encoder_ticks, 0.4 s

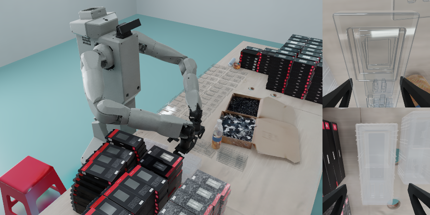R joints -77 -40 94 72 17 54 72, 664 -237 171, -12 0 -99, 5 100 0, 89. L joints 64 28 -90 -79 -42 -37 64, 627 31 83, 12 -1 -99, 10 100 1, 70. Camera 1208 -1300 1326, -45 69 -56, 84 54 0
1175,1588,3118,2872,2240,2667,2872,89,2780,2370,1027,1151,1567,1632,2781,70

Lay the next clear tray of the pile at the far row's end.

1175,1588,3118,2872,2240,2667,2872,90,2710,2432,1019,943,1571,1802,2870,70
